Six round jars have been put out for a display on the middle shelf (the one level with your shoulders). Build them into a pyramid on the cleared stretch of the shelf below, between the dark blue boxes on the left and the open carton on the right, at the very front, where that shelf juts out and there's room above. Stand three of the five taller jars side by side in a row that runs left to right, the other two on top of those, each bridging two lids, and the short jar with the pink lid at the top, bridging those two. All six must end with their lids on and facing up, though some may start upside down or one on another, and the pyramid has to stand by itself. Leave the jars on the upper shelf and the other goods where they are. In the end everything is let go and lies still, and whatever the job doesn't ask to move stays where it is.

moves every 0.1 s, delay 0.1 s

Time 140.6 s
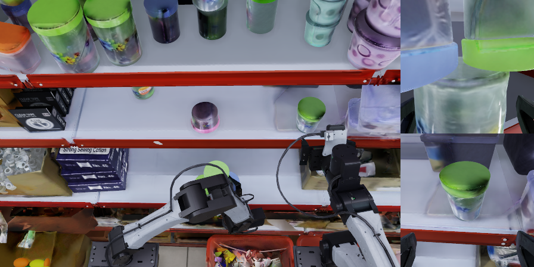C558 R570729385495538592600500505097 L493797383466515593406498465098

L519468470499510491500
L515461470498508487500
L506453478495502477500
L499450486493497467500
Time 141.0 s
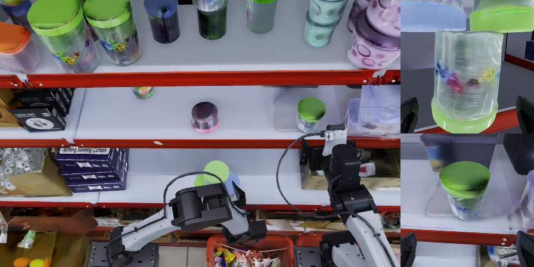C558 R570729385495538592600500505097 L497789374476517596403503475098

L487452493489490458500
L481456497487486451500
L477464499486483448500
L473471500485481447500
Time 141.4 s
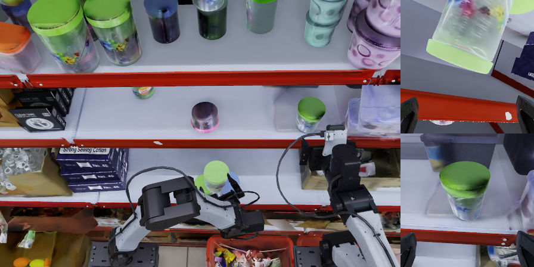C558 R570729385495538592600500505097 L493771372478534592413536466098

L475475499485481447500
L476476498485480446500
L477476497486480446500
L478476497487480446500
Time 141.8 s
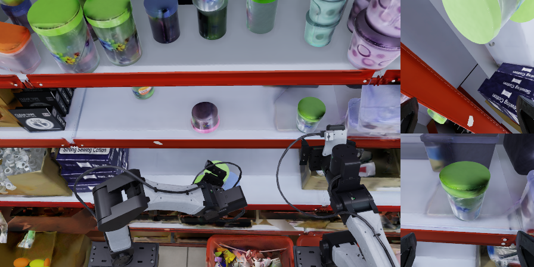C558 R570729385495538592600500505097 L482760373484555582450567445098

L479476498488479446500
L479475500489478447500
L475475508491475447500
L471476515493473447500
